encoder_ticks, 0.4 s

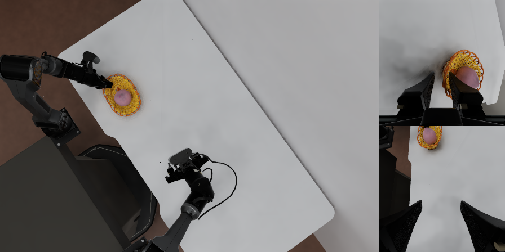R joints 20 103 -62 42 50 -92, 298 -72 129, -9 54 -84, 99 -7 -14, 77. L joints 50 104 -22 -77 40 91, 220 352 29, 46 -36 -81, 37 -76 54, 32. Camera 328 -88 1299, 6 9 -99, 83 -55 0
2277,3215,1341,2526,2612,1004,77,2611,3237,1796,1171,2504,3082,32

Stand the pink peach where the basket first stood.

2277,3215,1341,2526,2612,1004,78,2638,3196,1786,1214,2526,3046,32
